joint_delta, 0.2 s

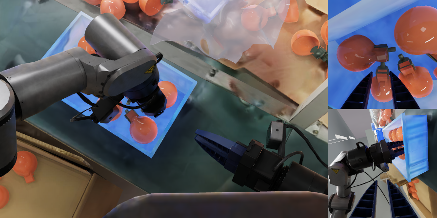R joints 16 -22 8 -100 66 -52 84, 294 -68 170, 55 82 -13, -25 1 -97, 19. L joints -73 24 -85 -56 -93 -58 97, 410 32 37, -2 -12 -99, 81 58 -9, 34. Camera 122 5 930, 29 -1 -96, -2 -100 0

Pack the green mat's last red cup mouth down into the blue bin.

R500500500500500500500501 L461554509404503465449499
